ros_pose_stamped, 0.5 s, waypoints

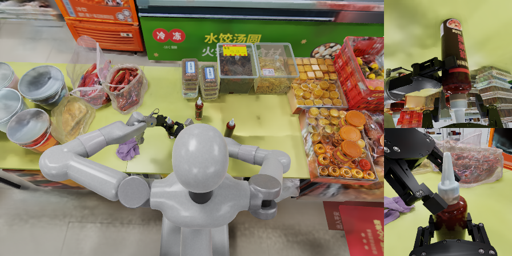R 449 159 111, 47 88 -9, 88 -47 0, 49. L 444 168 176, 45 -50 -74, 74 67 0, 57. Camera -186 31 1258, 48 1 -88, 3 -100 1
right_pose: {position: {x: 0.4485, y: 0.1590, z: 0.1111}, orientation: {x: -0.632, y: -0.381, z: -0.578, w: 0.348}}
right_gripper: {position: 0.0491}
left_pose: {position: {x: 0.4441, y: 0.1685, z: 0.1764}, orientation: {x: 0.377, y: 0.854, z: -0.145, w: 0.328}}
left_gripper: {position: 0.0571}

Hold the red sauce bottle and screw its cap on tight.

right_pose: {position: {x: 0.4484, y: 0.1590, z: 0.1111}, orientation: {x: -0.633, y: -0.381, z: -0.578, w: 0.348}}
right_gripper: {position: 0.0326}
left_pose: {position: {x: 0.4446, y: 0.1681, z: 0.1775}, orientation: {x: 0.377, y: 0.853, z: -0.146, w: 0.330}}
left_gripper: {position: 0.0104}
